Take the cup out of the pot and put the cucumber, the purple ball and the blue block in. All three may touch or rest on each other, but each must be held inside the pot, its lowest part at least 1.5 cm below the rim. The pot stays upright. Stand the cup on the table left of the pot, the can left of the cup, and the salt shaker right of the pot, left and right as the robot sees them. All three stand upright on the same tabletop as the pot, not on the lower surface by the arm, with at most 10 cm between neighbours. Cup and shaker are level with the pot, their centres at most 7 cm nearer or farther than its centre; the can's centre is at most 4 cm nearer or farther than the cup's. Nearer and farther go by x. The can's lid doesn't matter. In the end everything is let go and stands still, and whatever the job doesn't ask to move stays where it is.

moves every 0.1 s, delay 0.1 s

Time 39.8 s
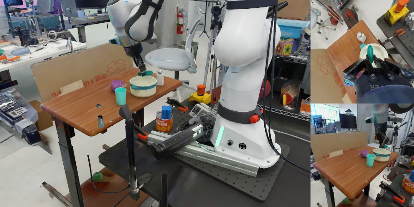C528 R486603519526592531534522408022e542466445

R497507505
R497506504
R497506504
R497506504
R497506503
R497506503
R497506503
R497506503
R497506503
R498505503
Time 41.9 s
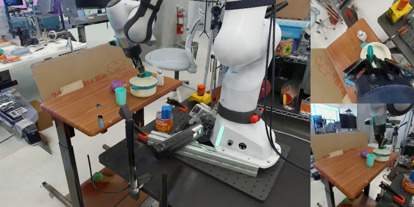C528 R485606520525592530534521408022e540468448

R501512499
R501522499
R500530499
R500532499
R500531500
R500524502
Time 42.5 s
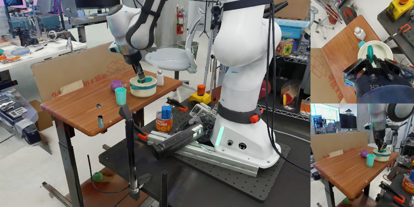C528 R485613519526592530534521408022e537470451

R500517504
R500511505
R500507505
R500504504500500501514
R500503504500500501511
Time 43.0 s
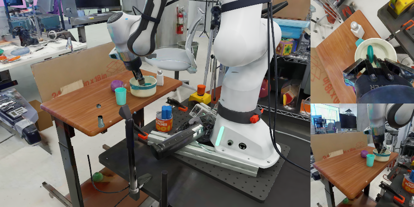C528 R485619519526592530534520408022e534473454

R501502504500500501511
R501502503500500500505
R501496503
R501490503
R502481501
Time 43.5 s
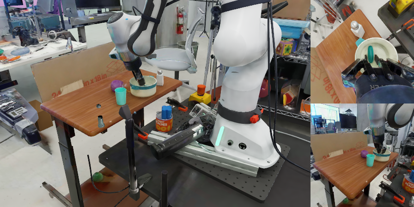C528 R484619519525592530534521408033e534473454

R504472499
R509466487499505500500
R514462475497510500500
R520466461495515501532
R523471452495517501532
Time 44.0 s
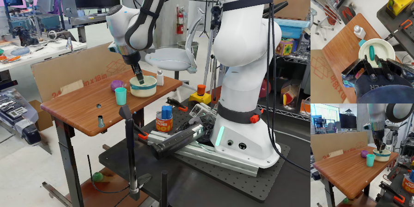C528 R483612519525592529527522406035e537470451

R526478447495519502529
R527482445495521502521
R527485444494523502512
R526486443494524502500
R525486443494525503500
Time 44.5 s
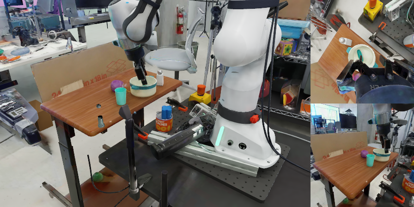C528 R489606504527595518503518402066e544465442

R524486443494525503500
R524486443495525503500
R524486443495525503500
R524486442495525503500
R523486442494525504500
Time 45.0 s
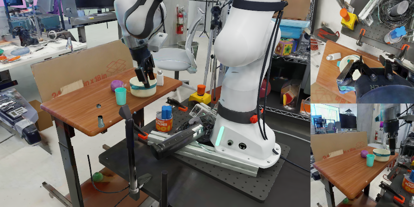C528 R495604488526596504472512405066e552462434

R523486442494524504500
R523486442495523504500
R523488442495522504500
R522490444495520504500
R518491455496515503500
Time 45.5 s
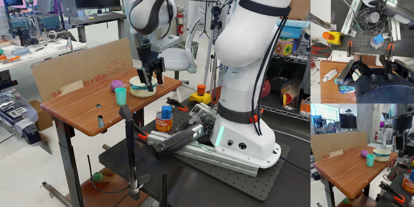C528 R502601472521597492445505417066e562460424

R516495460496512503500
R514497464496510502500
R512499465496509502500
R510499469497507502500
R508502474497505502500
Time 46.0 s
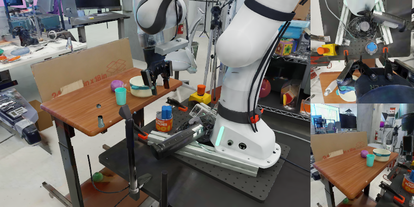C528 R506601463518598488434503425066e570461418

R506504478497503502500
R505506481498502502500
R503507483498502502500
R501506485498502502500
R500507486498501502500
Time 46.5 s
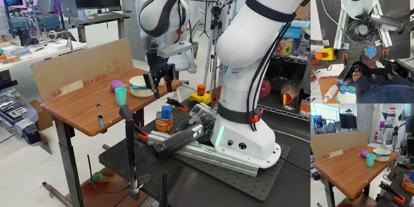C528 R509603459518597486432502427066e571461417

R500508486498501502500
R499507487498501502500
R499506487498501502500
R498504488498501502500
R498503488498501502500
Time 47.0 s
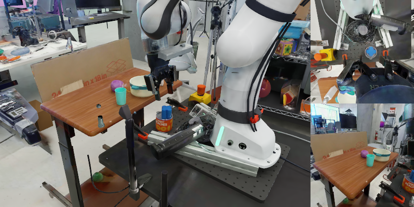C528 R509604459518597487432503427066e571461417

R498503488498501502500
R498503488498501502500
R498503488498501502500
R498503488498501502500
R498503488498501502500
R499502490
R500501494
R501500497
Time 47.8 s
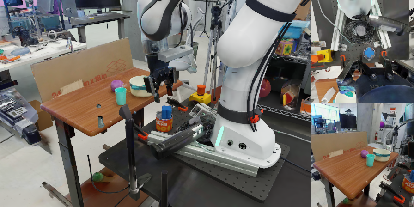C528 R509605456517597485432501427066e571461417

hold
hold
hold
R500498500
R500498500
R500498500
R500498500
R500498500
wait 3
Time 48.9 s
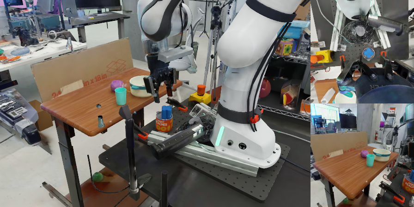C528 R508605456516598485431500427066e572461417

hold
hold
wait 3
R502506499499500499500
R503512498
R505520497498501499500
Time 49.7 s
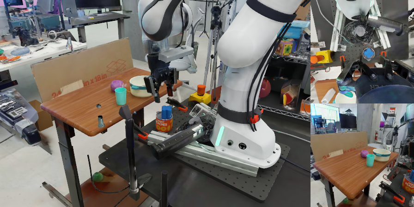C528 R509605455516598485431500428066e572461417

R506527497
R505530496
R504531496
R502525497
R500520498
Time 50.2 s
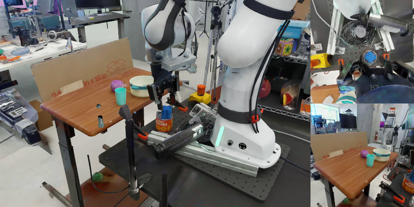C528 R512613454516597484430500428066e567460420

R498514499499500499460
R497510500499500499460
R497506500499500499460
R496505501500500499460
R496504501500500500460
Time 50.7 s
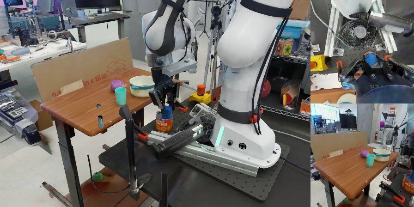C528 R513616453517597483430500428044e563460423

R496504501500500500460
R496498501500500500460
R496492501
R495481503
R495471505
R492466515499502499490
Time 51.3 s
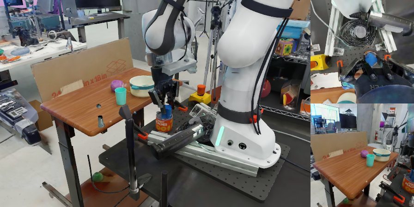C528 R512615454517597484430500428044e564460422

R489464526500504499490
R487470537500505499490
R487477545500506498490
R488485550500506497490
R488490552499506496490
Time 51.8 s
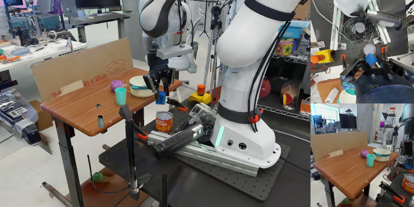C528 R506604462512598483426497433044e569461420

R488495553498506495490
R487498553498505494490
R487499554498505494490
R486500554498505494490
R486500555498506494490
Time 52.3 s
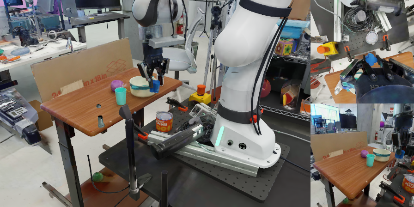C528 R500600478509598482420497440044e562460427

R486500555498506494490
R486501555499506494490
R487501552499505494490
R492503541499504494490
R494504536499504494490
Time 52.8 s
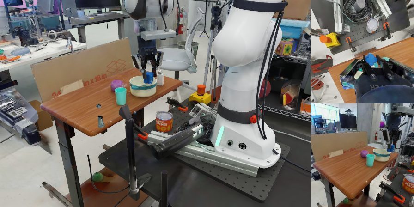C528 R493598495508598481416496446044e554462437

R495505532499503494490
R496505530499503494490
R497505526499502495490
R499506523499502495490
R500507520499501495490
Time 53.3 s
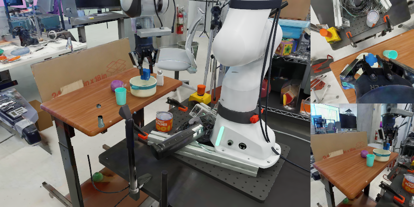C528 R490598503508598480414497449044e549464442

R501508518499501495490
R501508518499501495490
R502508516499500495490
R503510513499500495490
R504512510499500495490
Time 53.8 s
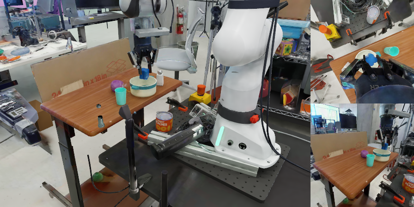C528 R489599507508598480414497450044e547465445

R504510509499500495490
R504509509499500495490
R504507510499500496490
R504506509499500496490
R504505509499500496490
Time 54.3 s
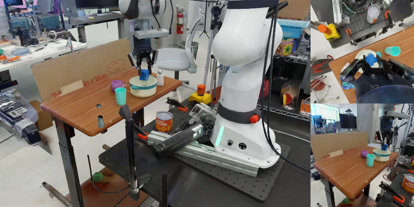C528 R488600507509598480413497450044e546466446

R504505508499500496490
R504505508499500496490
R504505508499500496490
R504505508499500496490
R504505508499500496490
R504505507500500496490
R502504505500500497490
R500502501
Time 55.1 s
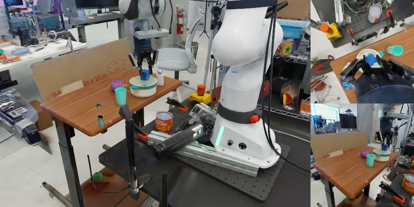C528 R490601509511597479414499450044e545466448

hold
hold
R500499498
R500499498
hold
hold
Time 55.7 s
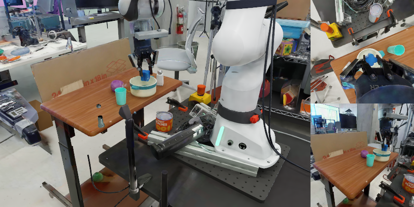C528 R490602510512597479414500450044e544467449

hold
hold
hold
hold
hold
hold
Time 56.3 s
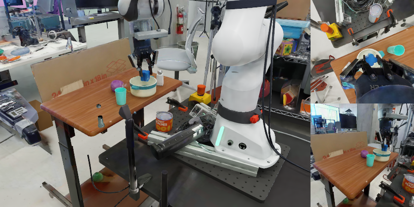C528 R489602509512597479413500450044e544467449

R500504500
R500510499
R500519499
R499528499
R498534500
R497537501
R498534501
R498531501
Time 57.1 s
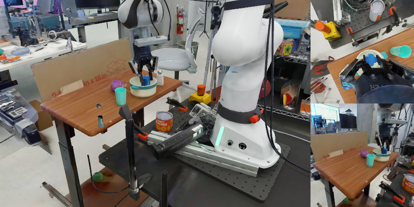C528 R490610508514597478414501450044e540469452

R498523501
R497518501
R497513501
R497510502502500502490
R497509502502500502514
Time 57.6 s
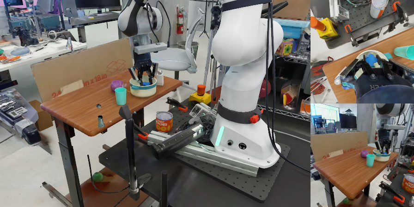C528 R490616508514596478414501450044e538472456

R497508502502500502509
R497508502502500503509
R498507502502500503500
R498502502
R498496501
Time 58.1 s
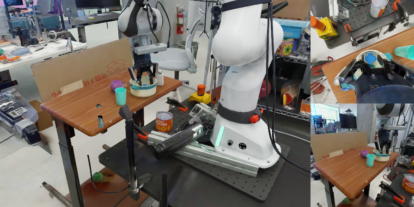C528 R490616509514597478414501450053e538472455

R499486500
R499477498
R503472486501497502500
R508471474501494502500
R513479461501491502534
R517486453501488502534
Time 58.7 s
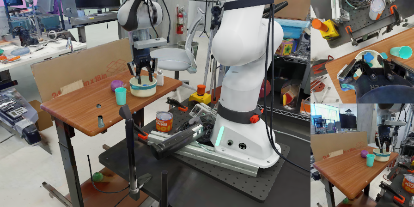C528 R489610507513597479415501448055e541469451

R520494449502486502530
R520498449502484503522
R518501451503484504513
R517502452504483505500
R517503453504483505500
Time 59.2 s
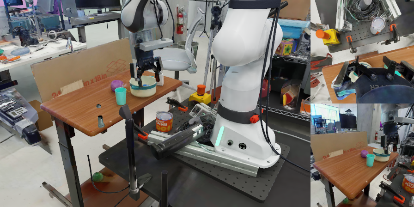C528 R495608490517597481424501435087e548464441

R517503453504483506500
R516502454504484506500
R516502454504484506500
R516502454503484506500
R515502457503485506500
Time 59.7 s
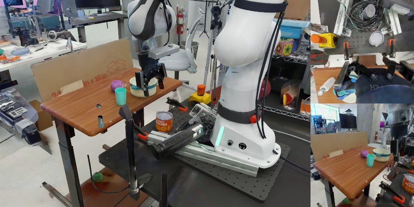C528 R500609474518597486437501422086e555461432

R511502467503489506500
R509502472502491506500
R507503475502493506500
R505503477501494505500
R503503480501495505500
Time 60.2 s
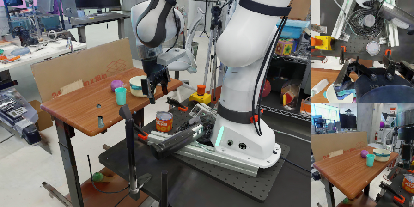C528 R505610463519598490447502415086e561460425

R502504483501497505500
R501505485500498506500
R500505485500499506500
R500506485500499505500
R499504487500499505500
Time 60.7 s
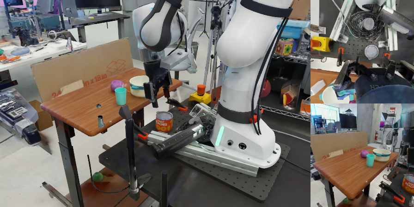C528 R507612459519598491450502413086e562460423

R498506489500500505500
R498507491500501505500
R497506492500501505500
R497505493500501505500
R496504493500501505500
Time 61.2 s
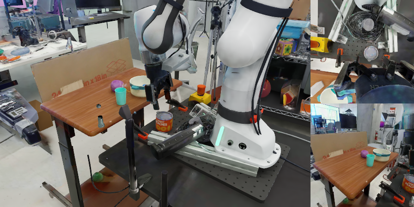C528 R508613458519598492451502413086e562460423

R496504493499501504500
R496504493499501504500
R496504493499501504500
R496504493499500504500
R496504493499500504500
R496504493499500504500
R496504493499500504500
R496504493499500504500
R498503494500500504500
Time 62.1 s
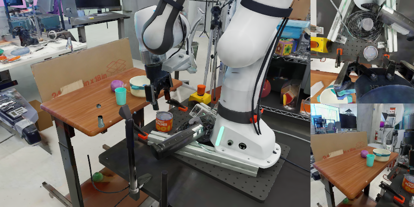C528 R507613457518598492450502413086e562460423

R499502497
hold
hold
hold
hold
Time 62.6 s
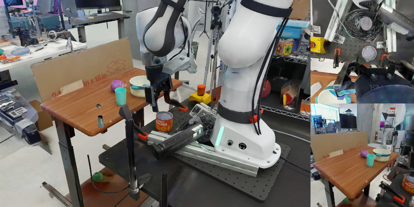C528 R507614456515598492450501413086e562460423

hold
hold
R502504500
R503510499
R504519498
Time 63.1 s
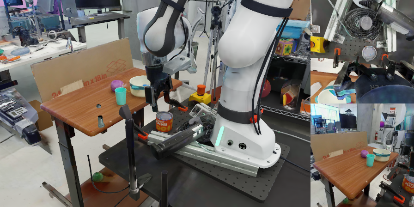C528 R507615456514599492450500413086e562460423

R505527498
R505532497
R505535498
R504533498498500497500
R504530500499500497500
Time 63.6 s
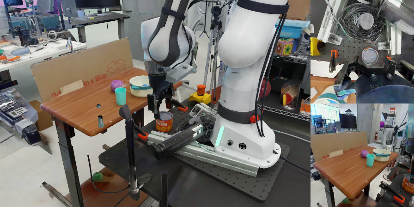C528 R508622455513599492450500413086e555461428

R502524502
R500519503
R499513504500501498460
R497509505500501498460
R497506505500501498460
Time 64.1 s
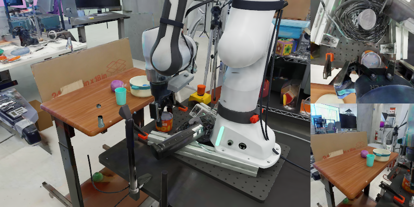C528 R510629453514599492451499413079e547463434

R497505505500501499460
R497504505500501499460
R498505505500501499460
R498499505500501499460
R498492505500501499460
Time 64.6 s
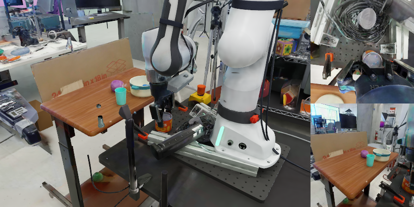C528 R510629453514599492451500413064e547463434

R497482505
R497471505
R490462505
R482457506
R471461507
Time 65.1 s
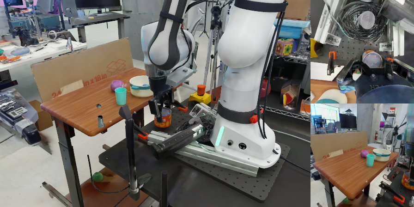C528 R508623455513599492450499414064e553461430

R463468507
R458478507
R454487507498500497490
R452494507498501496490
R451499507498502495490
